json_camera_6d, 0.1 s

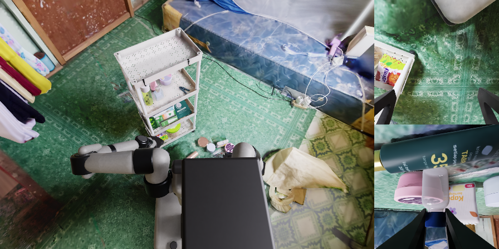R 302 215 1491, 1 -31 95, -100 1 1, 20. L -198 158 1196, -3 45 89, -55 74 -39, 89. Camera 1494, 0 -46 -89
{"right": {"position": [0.302, 0.215, 1.491], "rotation": [0.010, 0.950, 0.312, -1.000, 0.008, 0.008], "gripper": 0.020}, "left": {"position": [-0.198, 0.158, 1.196], "rotation": [0.833, 0.506, -0.225, -0.553, 0.737, -0.390], "gripper": 0.089}}

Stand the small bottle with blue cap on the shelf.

{"right": {"position": [0.308, 0.209, 1.483], "rotation": [0.008, 0.948, 0.319, -1.000, 0.001, 0.021], "gripper": 0.000}, "left": {"position": [-0.198, 0.158, 1.195], "rotation": [0.832, 0.506, -0.225, -0.553, 0.736, -0.390], "gripper": 0.089}}
